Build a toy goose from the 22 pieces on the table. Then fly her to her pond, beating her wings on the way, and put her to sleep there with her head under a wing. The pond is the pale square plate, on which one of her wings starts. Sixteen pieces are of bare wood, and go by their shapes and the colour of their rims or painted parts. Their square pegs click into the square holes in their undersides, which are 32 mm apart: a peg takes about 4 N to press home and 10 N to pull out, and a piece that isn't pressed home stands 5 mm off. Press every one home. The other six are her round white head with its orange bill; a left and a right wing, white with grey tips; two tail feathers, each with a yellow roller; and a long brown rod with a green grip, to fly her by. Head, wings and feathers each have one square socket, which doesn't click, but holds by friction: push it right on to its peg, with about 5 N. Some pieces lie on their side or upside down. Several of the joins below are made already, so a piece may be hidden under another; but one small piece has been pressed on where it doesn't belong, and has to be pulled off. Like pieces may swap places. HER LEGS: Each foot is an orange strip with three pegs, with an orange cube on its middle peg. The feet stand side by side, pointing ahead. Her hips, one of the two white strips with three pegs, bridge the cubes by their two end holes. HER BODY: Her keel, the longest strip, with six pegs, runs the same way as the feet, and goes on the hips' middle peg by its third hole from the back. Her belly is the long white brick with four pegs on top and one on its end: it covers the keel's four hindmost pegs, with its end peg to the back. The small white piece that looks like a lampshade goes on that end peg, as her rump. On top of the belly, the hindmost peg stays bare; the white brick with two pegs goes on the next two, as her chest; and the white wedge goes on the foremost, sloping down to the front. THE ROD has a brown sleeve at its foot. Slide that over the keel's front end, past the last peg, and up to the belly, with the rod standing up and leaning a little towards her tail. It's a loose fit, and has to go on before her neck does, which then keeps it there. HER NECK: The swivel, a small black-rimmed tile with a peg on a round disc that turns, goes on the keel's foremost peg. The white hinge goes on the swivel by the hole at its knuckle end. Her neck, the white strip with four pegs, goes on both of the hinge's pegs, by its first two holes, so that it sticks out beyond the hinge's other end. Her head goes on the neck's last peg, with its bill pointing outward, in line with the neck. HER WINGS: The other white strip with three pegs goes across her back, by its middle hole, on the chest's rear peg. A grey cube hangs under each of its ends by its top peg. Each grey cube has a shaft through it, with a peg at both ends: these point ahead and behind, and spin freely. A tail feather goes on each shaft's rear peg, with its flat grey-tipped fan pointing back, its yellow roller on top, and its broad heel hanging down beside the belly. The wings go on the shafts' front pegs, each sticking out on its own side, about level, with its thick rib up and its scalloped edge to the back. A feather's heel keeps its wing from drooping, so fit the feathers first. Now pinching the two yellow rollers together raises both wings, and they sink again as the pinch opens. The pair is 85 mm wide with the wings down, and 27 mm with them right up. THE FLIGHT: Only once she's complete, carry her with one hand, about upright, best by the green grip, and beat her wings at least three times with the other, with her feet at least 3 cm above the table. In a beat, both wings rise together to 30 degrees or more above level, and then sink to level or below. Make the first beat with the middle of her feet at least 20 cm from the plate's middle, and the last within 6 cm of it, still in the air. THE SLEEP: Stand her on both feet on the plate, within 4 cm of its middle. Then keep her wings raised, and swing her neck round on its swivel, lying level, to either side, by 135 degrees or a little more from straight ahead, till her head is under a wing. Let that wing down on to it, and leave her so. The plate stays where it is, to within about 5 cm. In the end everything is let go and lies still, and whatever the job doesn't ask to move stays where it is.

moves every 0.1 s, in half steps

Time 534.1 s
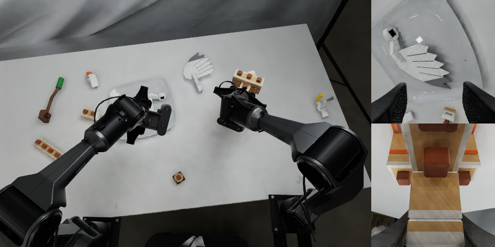C566 R539682349527574562410497543031 L458669329490591540473537411052

R502510500
R500512502
R500510502
R498510502
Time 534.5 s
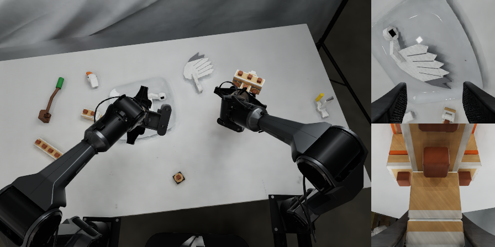C566 R540682349527573562410496544031 L458669329490591540473537411052

R498510502
R498510502
R498510502
R498510502
R498508502
R498506502
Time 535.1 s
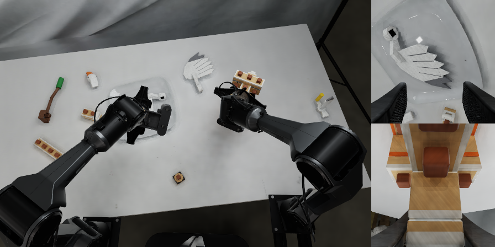C566 R539683349527573562410497543031 L458669329490591540473537411052

R500504502
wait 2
R498502500
R498502500
R498508498
R500512496
R501520494498502498490
R501524492
R503526492496502500490
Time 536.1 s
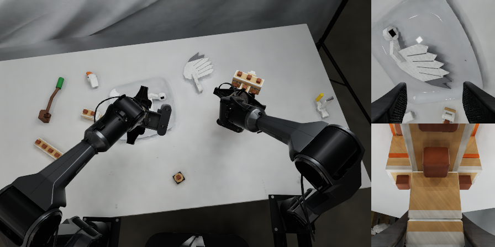C566 R539683349528572563410497543031 L458669329490591540473537411052

R503530488492502499490
R503534486490502501490
R504538482490502501490
R504540482488504501490
R504542480488504501490
R504542480488502501490
R504540480488502501490
R504540480488502501490
R504542480488502501490
R504540480488502501490
R504540480488502501490
R504542480488502501490
R504540480488502501490
R501522492494502499490
R500504502500500500490
R501520494496502500490
R501534488492502501490
R501538486490502501490
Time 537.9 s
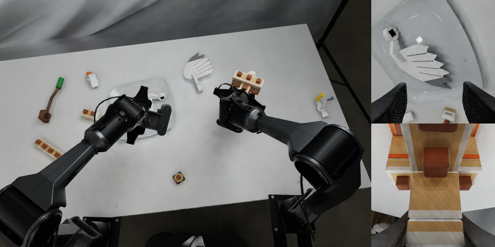C566 R539683349528572564410497543031 L458669329490591540473537411052

R504544484488504501490
R504550480486504500490
R504554478486504500490
R505558476484504500490
R505558476484504500490
R505562472482504500490
R507568471482504500490
R507566471482504500490
R505564470482504500490
R505562472484504500490
R505560474484504500490
R505560472484504500490
R505560472484504502490
R505560472484504502490
R505560474484504500490
R505560474484504500490
R501532488492502501490
R500502502498500500490
R503530490492502499490
R506550481486504499490
R506554479486504499490
R507562475482504498490
R509570471480506500490
R510574467478506500490
R510574465478506500490
R510576463478506500490
R510574465478506500490
R510578463478506502490
R510582461476506501490
R511586457474508501490
R510584459474508501490
R510584459476506501490
R510584459476506501490
R510584459474508501490
R510584459474508501490
R510584459476506499490
R510584459476508501490
R510584459476508501490
R504542480488504501490
R500502502498500500490
R503530488492502501490
R509562475482504498490
R507568473482506500490
R510578465478506500490
R512584461476506499490
R513586457474506499490
R511588457474508499490
R511592455472508499490
R513594453472508501490
R513598449470508501490
R514602447470510501490
R516606443468510501490
R516606443468510501490
R516606443468510501490
R516606443468510501490
R516606443468510501490
R516606443468510501490
R516606443468510501490
R516606443468510501490
R516606443468510501490
R516606443468510501490
R511586455478506500490
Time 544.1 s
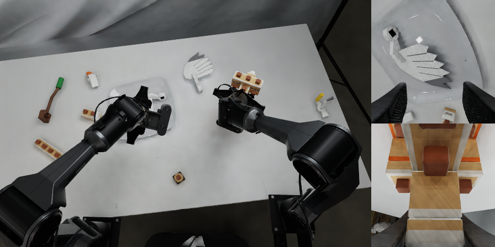C566 R539684349529572563410498543031 L458669329490591540473537411052

R506562464488504499490
R504534480496502500490
R500504498502500500490
R500512498
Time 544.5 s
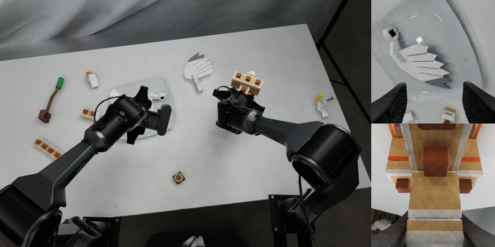C566 R539684349529570565410497543031 L458669329490591540473537411052

R503522492
R505530487492502499490
R506536485490502499490
R506540483490502501490
R506546479488502501490
R507550477486502500490
R507554475484504500490
